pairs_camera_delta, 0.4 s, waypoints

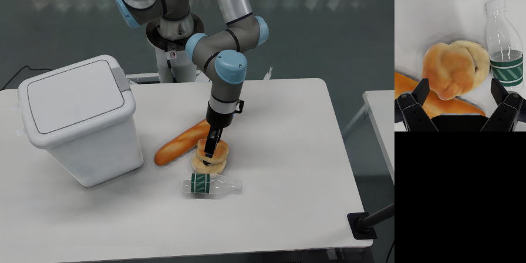R 48 42 990, -10 67 73, -30 68 -67, 88. Camera 965, 1 -48 -88

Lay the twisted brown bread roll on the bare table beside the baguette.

position x=+0 y=+13 z=+35 rotation rx=+0.1 ry=+0.0 rz=+0.0 grip=-1
